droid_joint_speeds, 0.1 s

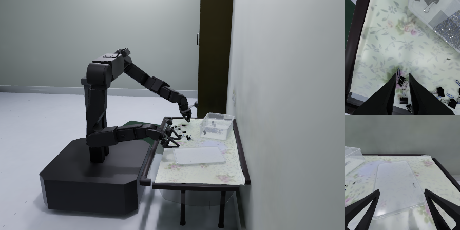R joints 5 5 -1 -106 -4 0 32, 438 -217 105, 93 1 -37, 2 -100 1, 99. L joints 40 -39 -63 91 69 66 -55, 457 286 44, 27 11 -96, 39 -92 1, 27. Camera 598 -1754 828, -12 93 -34, 99 12 0

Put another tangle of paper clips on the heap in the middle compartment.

[0.00, 0.00, 0.00, 0.00, 0.00, 0.00, 0.00, 0.01, -0.08, 0.02, 0.04, -0.02, 0.00, 0.03, 0.08, 0.72]
